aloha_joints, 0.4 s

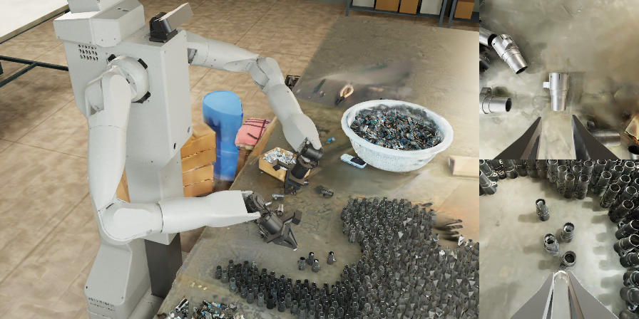R joints -32 -49 58 100 -82 -27 -41, 632 -192 90, 69 10 -72, 13 -99 -1, 14. L joints 63 39 -92 -81 -3 -38 82, 512 147 49, -42 -8 -91, -20 98 1, 30. Camera 899 -1446 1310, -29 77 -56, 94 35 0
[1.100, 0.684, -1.600, -1.408, -0.057, -0.659, 1.423, 0.34, -0.554, -0.856, 1.014, 1.751, -1.424, -0.471, -0.710, 0.16]

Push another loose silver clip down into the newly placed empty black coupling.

[1.100, 0.680, -1.599, -1.405, -0.062, -0.659, 1.424, 0.35, -0.557, -0.852, 1.018, 1.747, -1.417, -0.478, -0.710, 0.11]
